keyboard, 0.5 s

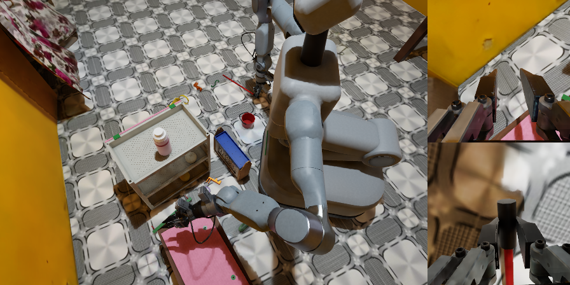R 303 1301 1130, 1 100 -1, -68 0 -74, 18. L -202 1013 201, -88 41 -24, -2 49 87, 23. Camera 1366, 0 87 50, 100 0 0

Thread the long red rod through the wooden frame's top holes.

R> r20 x18
